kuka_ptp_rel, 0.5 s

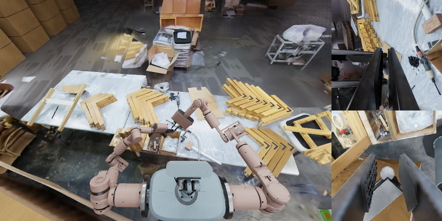R joints -14 101 55 -36 59 95 63, 516 37 445, -5 48 -88, -47 -79 -40, 24. L joints 38 78 -44 -99 -61 65 102, 489 53 445, 29 -80 -52, -13 51 -85, 4. Camera -103 62 1418, 64 4 -77, 2 -100 -3

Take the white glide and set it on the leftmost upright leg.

R: PTP_REL {A1 1.15, A2 0.31, A3 0.63, A4 3.78, A5 -0.27, A6 -0.82, A7 -2.59}
R: GRIP(27.1)
L: PTP_REL {A1 0.29, A2 -0.50, A3 -0.21, A4 -1.80, A5 0.25, A6 0.66, A7 -1.05}
L: GRIP(1.1)
